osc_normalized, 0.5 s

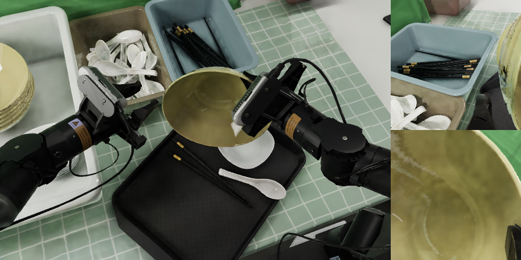R 309 -178 256, 91 19 -36, 39 -69 61, 4. L 346 11 235, 47 -82 -32, -88 -44 -17, 40. Camera 7 21 749, 43 -14 -89, -31 -95 0

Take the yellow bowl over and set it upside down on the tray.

[0.002, 0.002, -0.003, 0.000, 0.000, 0.000, 1.00, 0.005, -0.003, 0.001, 0.000, 0.000, 0.000, 0.20]
